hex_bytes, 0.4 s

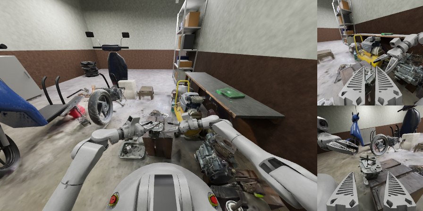R 68 543 513, -88 41 25, 34 17 92, 118. L -44 465 477, 64 36 68, 73 1 -69, 39. Base. Camera 663, 0 54 84, 100 0 0

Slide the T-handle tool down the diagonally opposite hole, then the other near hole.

7E68137977F77E87F10008328067898007F77FFAB4800800800
